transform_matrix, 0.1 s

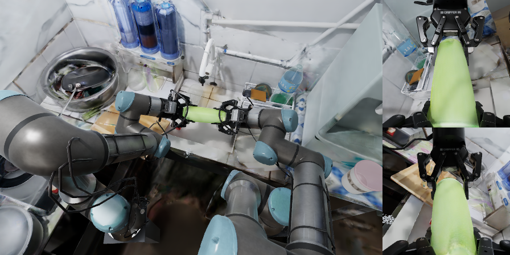R 368 -89 213, 45 69 -57, 86 -17 48, 55. L 392 0 203, 16 -82 -54, -85 16 -50, 61. Camera -136 36 986, 51 -3 -86, -4 -100 1
right matrix: -0.237 0.861 0.449 0.368 0.704 -0.166 0.691 -0.089 0.670 0.480 -0.567 0.213; gripper: 0.055
left matrix: -0.499 -0.851 0.163 0.392 -0.543 0.159 -0.825 0.000 0.676 -0.500 -0.541 0.203; gripper: 0.061

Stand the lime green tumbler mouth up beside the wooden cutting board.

right matrix: -0.238 0.861 0.450 0.368 0.702 -0.167 0.692 -0.089 0.671 0.480 -0.565 0.213; gripper: 0.015
left matrix: -0.498 -0.851 0.164 0.392 -0.543 0.159 -0.825 0.000 0.676 -0.500 -0.542 0.203; gripper: 0.021
